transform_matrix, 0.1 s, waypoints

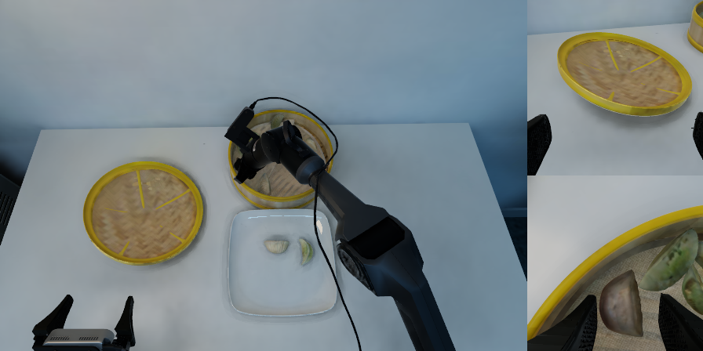R 510 32 43, 32 35 -88, 81 -58 7, 43. L 174 288 149, 93 -3 -36, -5 -100 -6, 99. Camera 88 -1 773, 46 -1 -89, -4 -100 0
right matrix: 0.486 0.815 0.317 0.510 0.740 -0.576 0.346 0.032 0.465 0.066 -0.883 0.043; gripper: 0.043
left matrix: 0.361 -0.052 0.931 0.174 -0.071 -0.997 -0.029 0.288 0.930 -0.056 -0.364 0.149; gripper: 0.099

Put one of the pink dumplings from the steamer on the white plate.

right matrix: 0.487 0.814 0.315 0.511 0.741 -0.577 0.344 0.032 0.462 0.066 -0.884 0.043; gripper: 0.038
